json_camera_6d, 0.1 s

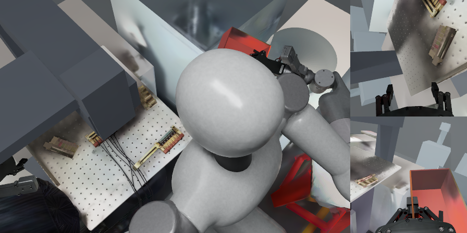R 236 -196 1071, -91 -33 24, 36 -92 12, 3. L -489 111 975, 19 -51 84, 10 86 50, 70. Camera 1085, 0 -45 -89
{"right": {"position": [0.236, -0.196, 1.071], "rotation": [-0.183, -0.194, -0.964, 0.363, -0.924, 0.118], "gripper": 0.003}, "left": {"position": [-0.489, 0.111, 0.975], "rotation": [0.976, 0.012, -0.216, 0.100, 0.862, 0.498], "gripper": 0.070}}

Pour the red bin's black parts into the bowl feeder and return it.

{"right": {"position": [0.296, -0.218, 1.040], "rotation": [-0.329, -0.076, -0.941, 0.386, -0.920, -0.061], "gripper": 0.000}, "left": {"position": [-0.489, 0.111, 0.974], "rotation": [0.976, 0.011, -0.216, 0.100, 0.862, 0.497], "gripper": 0.070}}
